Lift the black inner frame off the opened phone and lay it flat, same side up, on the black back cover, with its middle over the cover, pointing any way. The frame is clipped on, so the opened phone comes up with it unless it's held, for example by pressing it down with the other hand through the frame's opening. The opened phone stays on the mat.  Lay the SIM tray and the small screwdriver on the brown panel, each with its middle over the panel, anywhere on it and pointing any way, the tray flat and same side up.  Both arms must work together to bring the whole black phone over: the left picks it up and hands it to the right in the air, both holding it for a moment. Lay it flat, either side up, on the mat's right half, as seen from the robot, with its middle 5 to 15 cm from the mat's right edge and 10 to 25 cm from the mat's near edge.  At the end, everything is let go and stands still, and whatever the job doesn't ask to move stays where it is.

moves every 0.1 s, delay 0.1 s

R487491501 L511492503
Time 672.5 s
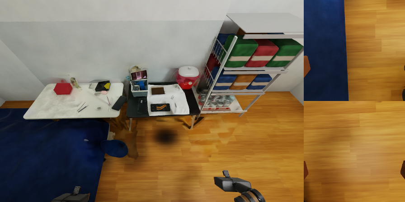C552 R607730276501595533600500496072e611634179 L397732256500595531600501497072e391630164 E500551

R472482500501500500500 L524485506501499500500
R457472501503499501500e495497492 L538476511503499499500
R449466500503499501500e495497493 L546471511503499499500
R447464501503498500500 L549468512503498498500
R444463502503499501500 L550467513504498498500
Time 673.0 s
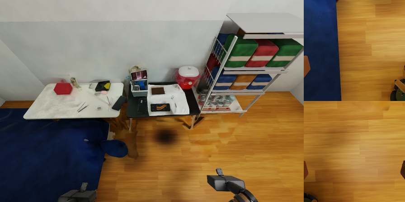C552 R590717277502593536600499498072e607634177 L411722261499594534600502497072e403629163 E500551

R444463501503499501500 L550467514504499499500
R444463502503499501500e474500502 L550468513503498499500
R445464502e474499504 L549468513503498498500
R448464502503499501500 L547469513503499498500
R457471502503499501500 L536476510
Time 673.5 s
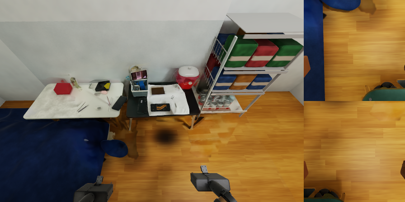C552 R563698278501591540600499500072e593634177 L436704268499591540600501498072e423627163 E500551

R468479500 L527483507501499499500
R484490500 L515492504
R494497500 L506498501
hold
R498500499
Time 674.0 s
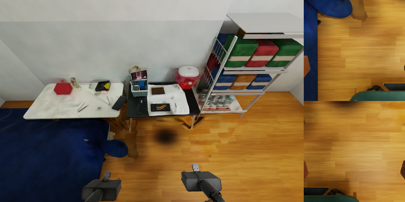C552 R552691279500591542600499501072e585633178 L445698271500591542600500499072e431625165 E500554

R498500499
hold
E500633
E500633
E500589
E500526
hold
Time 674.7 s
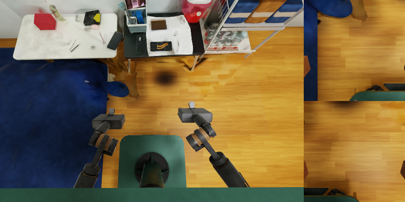C578 R550681277500591542600499502072e583623177 L443688268500591542600500501072e430615162 E500578

hold
B505500501
B510501501
B515501500
B518501500
B520501501
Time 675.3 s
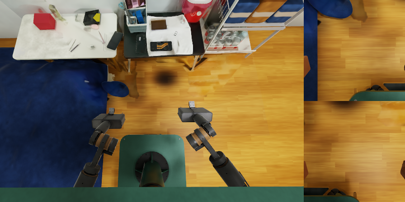C578 R550681277500591542600499502072e583623177 L443688268500591542600500501072e430615162 E500578

B520502501
B520502500
B520502500
B520502501
B520502501
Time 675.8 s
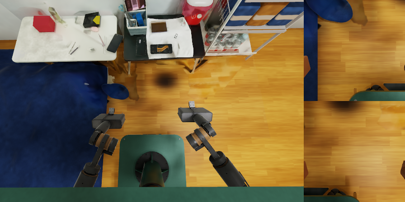C578 R549680281500591542600499502072e582622181 L442687273500591542600500501072e429614166 E500578

B520502500
B520502500
B519502501
B519502501
B519502501
